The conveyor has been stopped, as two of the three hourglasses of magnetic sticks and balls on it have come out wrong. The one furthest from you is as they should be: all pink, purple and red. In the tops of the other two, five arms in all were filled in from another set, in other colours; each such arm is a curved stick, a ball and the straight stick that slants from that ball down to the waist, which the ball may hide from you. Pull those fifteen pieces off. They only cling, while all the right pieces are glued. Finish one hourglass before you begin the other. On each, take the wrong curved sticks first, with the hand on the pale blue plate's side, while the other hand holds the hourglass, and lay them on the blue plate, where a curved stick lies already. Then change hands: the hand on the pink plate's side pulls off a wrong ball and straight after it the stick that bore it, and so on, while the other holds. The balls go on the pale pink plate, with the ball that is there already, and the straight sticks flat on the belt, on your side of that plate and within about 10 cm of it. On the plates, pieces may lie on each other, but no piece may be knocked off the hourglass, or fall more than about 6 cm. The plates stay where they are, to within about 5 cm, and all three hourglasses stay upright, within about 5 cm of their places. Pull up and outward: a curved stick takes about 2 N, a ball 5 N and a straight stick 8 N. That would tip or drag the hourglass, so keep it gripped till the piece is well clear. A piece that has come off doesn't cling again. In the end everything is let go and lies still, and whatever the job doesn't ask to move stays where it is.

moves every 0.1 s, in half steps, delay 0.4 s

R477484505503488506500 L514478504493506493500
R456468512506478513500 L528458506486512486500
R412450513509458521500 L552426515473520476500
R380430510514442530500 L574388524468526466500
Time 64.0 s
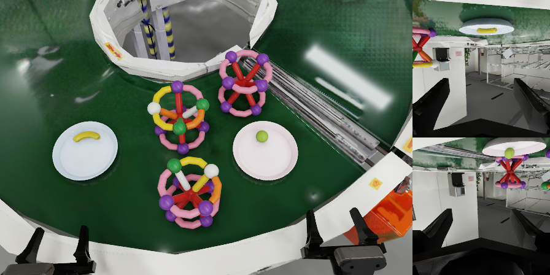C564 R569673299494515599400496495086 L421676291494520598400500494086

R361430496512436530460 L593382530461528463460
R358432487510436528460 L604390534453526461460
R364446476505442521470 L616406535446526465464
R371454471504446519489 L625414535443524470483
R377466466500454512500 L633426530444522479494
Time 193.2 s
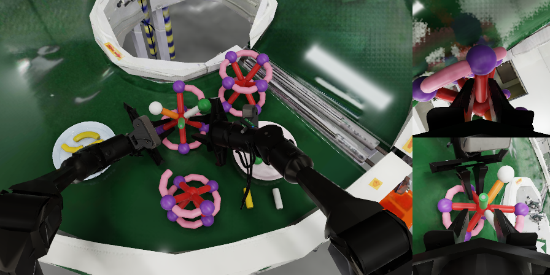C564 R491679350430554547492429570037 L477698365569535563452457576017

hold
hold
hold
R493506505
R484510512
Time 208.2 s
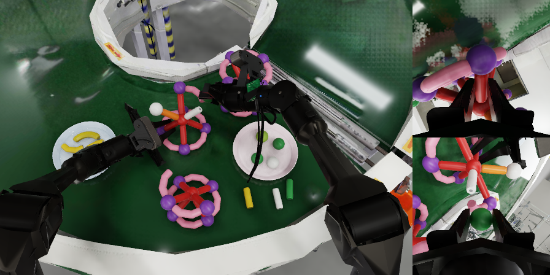C564 R500669366431560541430429487033 L478698365570535563453457577017

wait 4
R520514499506494485490
R541526495512488467490
R576556492520478442490
R602582489524470424490
R619602487525462415490
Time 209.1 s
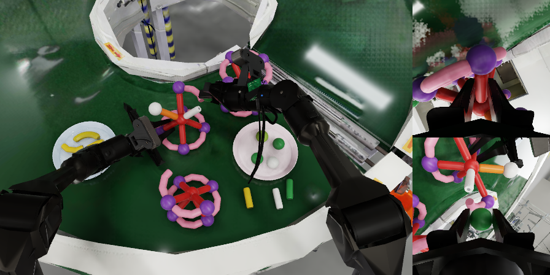C564 R500667366431560541431429487033 L477698365569535563452457576017

R627610488526458411490
R619610485521456418490
R611604486520456426490
R586598487513466445490
R564594488505474458490
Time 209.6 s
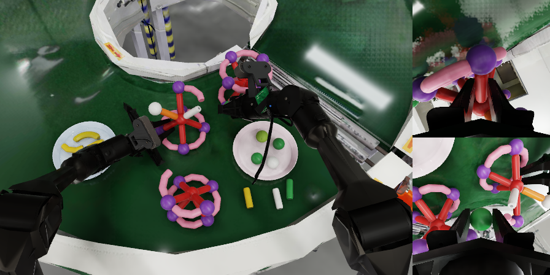C564 R517680363452579538413464465033 L477698365569535563452457576017

R537584493501484474490
R521584497498490484490
R512574500497494490490
R511578489493496491490
R511570481487498492514
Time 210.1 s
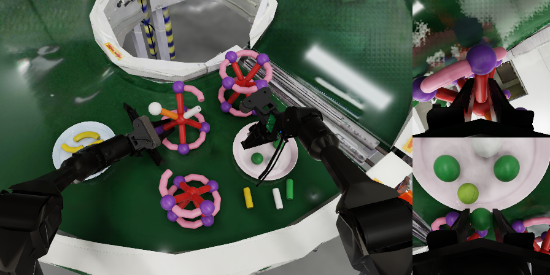C564 R535698357475591534418499442033 L477698365569535563452457576017

R509564475485498492510
R507530463482498498507
R502492456483500504500
R499476474492502503500
R501480492
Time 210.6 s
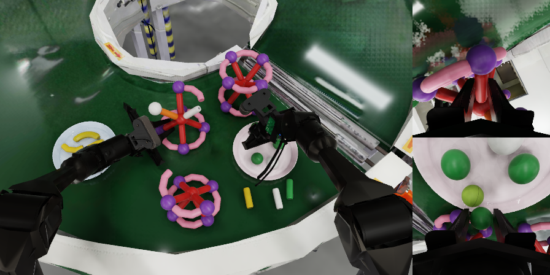C564 R535700360476588540419505441039 L477698365569535563452457576017

hold
R506508503
R506508503
R505508505
R503508504
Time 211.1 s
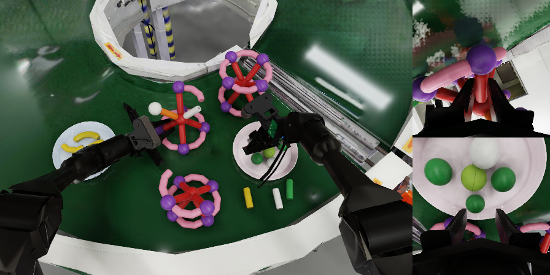C564 R535699354474591533418497442042 L477698365569535563452457576017

R504506503
R501506504
R499504504
R498504502
hold
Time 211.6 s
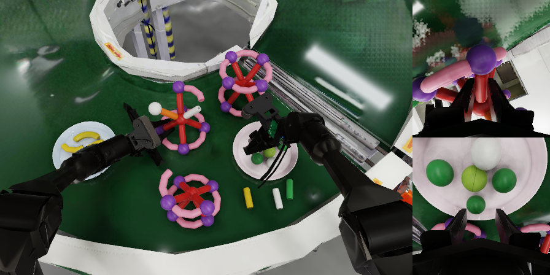C564 R536699354475591533418498442042 L477698365569535563452457576017

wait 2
R490476497501512504500
R481450493503526510500
R465422493505550523491
R451402492506566531491
R436394498508578545495
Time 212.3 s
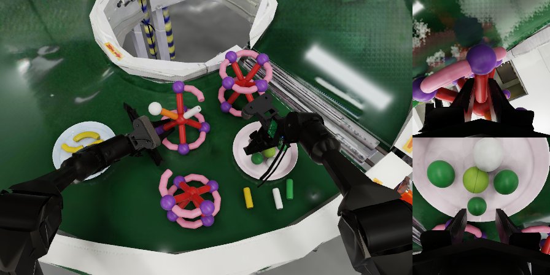C564 R536700354476591532418498443042 L477698365569535563452457576017

R427388504513582554500
R414384509515580567500
R404378512518576575500
R387392515516562579500
R374404520515552583500
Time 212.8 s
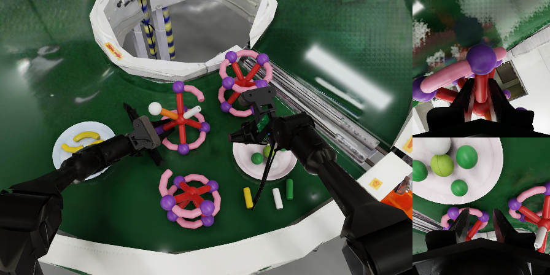C564 R527686352476587543404484479034 L477698365569535563452457576017

R377446530511532568500
R382482539509518554500
R423520534504508529500
R460534527500504512500
R483512520
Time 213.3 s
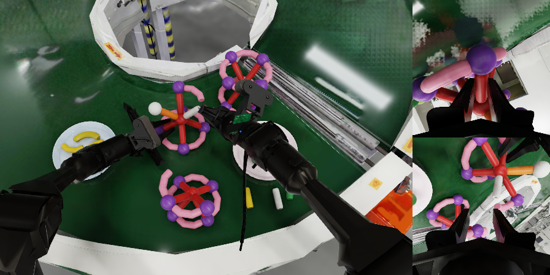C564 R506670352466570562423441524034 L477698365569535563452457576017

R490490515508496501500
R490472513512496502500
R492470511512496502500
R497482506506498501500
R502492502502498498500
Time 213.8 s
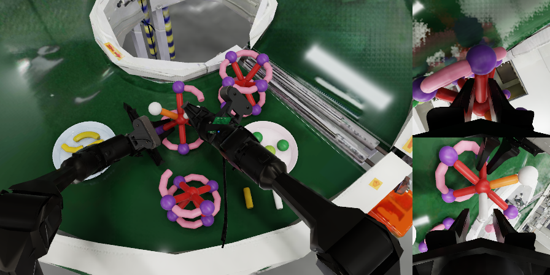C564 R495678356462568563435432535034 L477698365569535563452457576017

R502494500
R502492502
R502492502
R501490504
R501490504
